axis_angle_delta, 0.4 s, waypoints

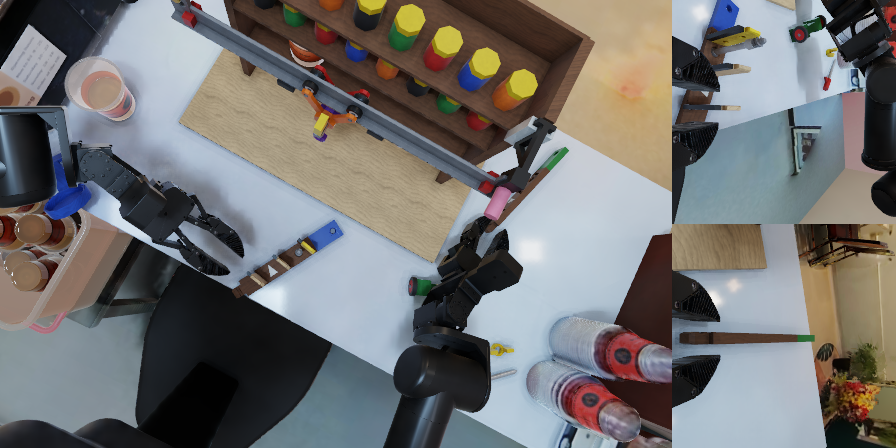R 533 -349 38, 83 -25 -49, -29 -96 0, 30. L 255 53 107, -18 -85 -50, -98 20 0, 28. Camera 303 -47 840, 12 -4 -99, 47 -88 9

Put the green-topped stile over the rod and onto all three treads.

right position: 2.7 -0.8 -1.9; rotation: 0.35 0.94 0.02 0.1; gripper: 3.1
left position: 0.0 0.0 0.0; rotation: -0.37 0.04 0.93 0.4; gripper: 2.8
